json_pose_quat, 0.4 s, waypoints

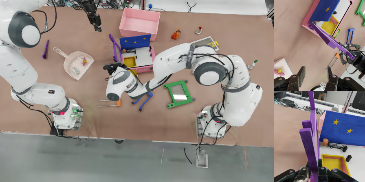R 303 156 168, 85 4 -52, 18 -96 22, 13. L 468 295 314, -50 -23 -83, -56 -65 52, 44. Camera -207 10 1090, 32 1 -95, 5 -100 1
{"right": {"position": [0.303, 0.156, 0.168], "rotation": [0.050, 0.861, 0.131, 0.488], "gripper": 0.013}, "left": {"position": [0.468, 0.295, 0.314], "rotation": [0.213, 0.885, -0.363, -0.197], "gripper": 0.044}}

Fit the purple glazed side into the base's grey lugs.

{"right": {"position": [0.307, 0.138, 0.167], "rotation": [-0.028, 0.870, 0.108, 0.480], "gripper": 0.000}, "left": {"gripper": 0.045}}
